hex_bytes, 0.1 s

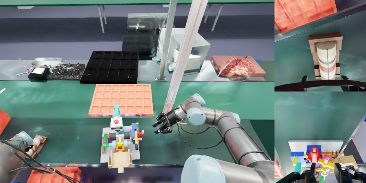R 111 811 442, -69 70 -16, 17 -6 -98, 41. L -676 877 373, 15 86 49, -94 -3 34, 68. Camera 974, 0 73 68, 100 0 0

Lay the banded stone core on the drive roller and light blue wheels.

8008008008008008008A280580A8048008008003AB
